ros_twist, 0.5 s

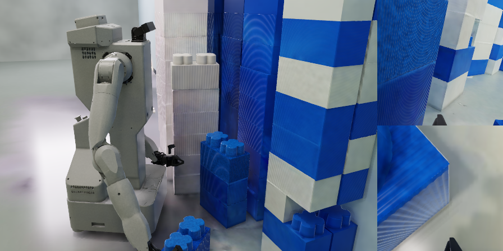R 352 -586 125, 50 33 -80, 52 -86 -3, 0. L 309 91 348, 86 -49 17, -51 -83 21, 0. Camera 532 -1753 1268, -9 93 -34, 100 10 0

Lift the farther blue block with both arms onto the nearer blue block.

right_twist: {linear: {x: 0.028, y: 0.063, z: -0.022}, angular: {x: 0.09, y: -0.04, z: 0.03}}
right_gripper: {position: 0.000}
left_twist: {linear: {x: 0.003, y: -0.039, z: -0.043}, angular: {x: 0.53, y: -0.07, z: -0.12}}
left_gripper: {position: 0.000}
